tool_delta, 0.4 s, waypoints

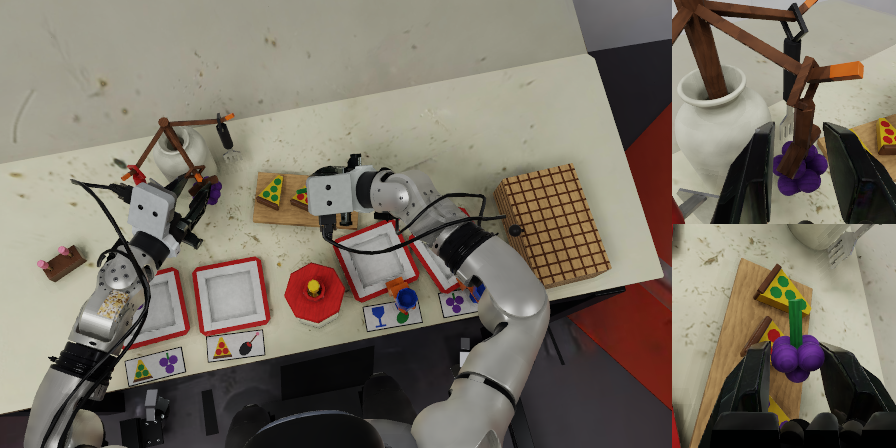R -31 860 310, -72 65 25, -7 -43 90, 27. L -190 804 298, 42 25 87, 90 0 -43, 27. Camera 935, 0 96 29, 100 0 0

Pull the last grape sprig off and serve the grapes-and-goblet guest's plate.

R404436379527476532497 L506457446492464504503
